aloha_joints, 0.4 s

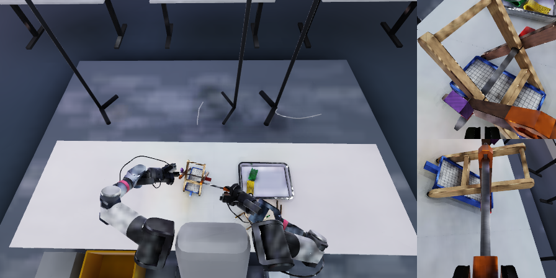R joints -11 -53 34 -131 -14 28 -118, 305 -78 178, 60 62 -50, 74 -19 64, 22. L joints -62 76 -76 -78 -10 -39 24, 410 217 150, 29 -77 -57, -94 -34 0, 0. Camera -103 4 1400, 53 2 -85, 2 -100 -1
[-1.073, 1.322, -1.318, -1.355, -0.182, -0.679, 0.423, 0.00, -0.194, -0.933, 0.589, -2.294, -0.240, 0.489, -2.055, 0.48]

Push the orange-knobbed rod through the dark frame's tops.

[-1.073, 1.322, -1.318, -1.355, -0.182, -0.679, 0.423, 0.00, -0.234, -0.873, 0.618, -2.283, -0.221, 0.540, -2.063, 0.00]
